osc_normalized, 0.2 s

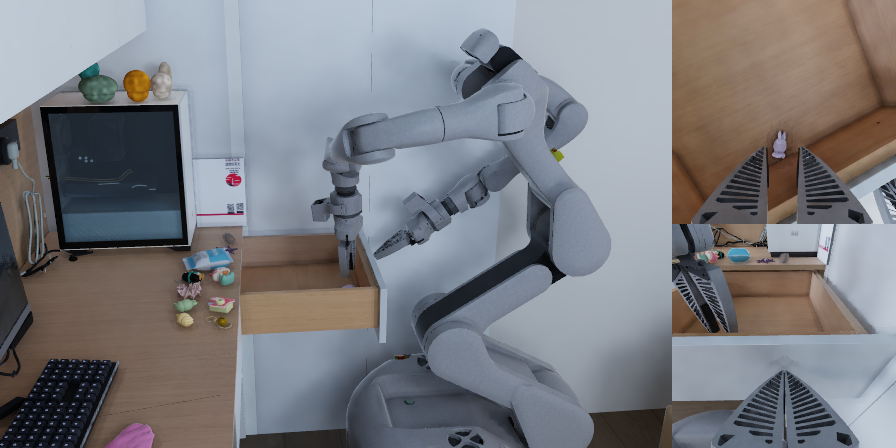R 221 -243 -54, 82 0 -57, -1 -100 -1, 0. L 326 -128 -46, -5 -12 -99, -43 -89 14, 39. Camera 561 1720 768, -10 -93 -34, -99 11 0

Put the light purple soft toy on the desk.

[0.000, 0.000, 0.000, 0.000, 0.000, 0.000, 1.00, -0.011, -0.001, -0.171, 0.158, -0.065, 0.002, 0.36]
